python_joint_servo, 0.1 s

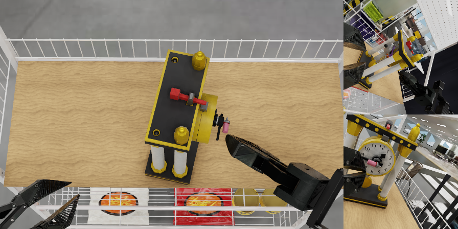R joints -18 -48 40 -102 -106 19 -2, 522 -70 146, 61 73 -30, 21 -52 -83, 0. L joints -66 83 -115 -108 31 -35 6, 423 194 186, 62 -76 -20, -75 -50 -43, 21. Camera 238 30 1025, 35 0 -94, 1 -100 0
right.servo_j([-0.312, -0.846, 0.707, -1.774, -1.850, 0.328, -0.041])
right.gripper.move(0.000)
left.servo_j([-1.151, 1.440, -2.015, -1.882, 0.545, -0.616, 0.104])
left.gripper.move(0.021)

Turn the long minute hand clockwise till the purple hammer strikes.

right.servo_j([-0.318, -0.827, 0.710, -1.768, -1.840, 0.327, -0.058])
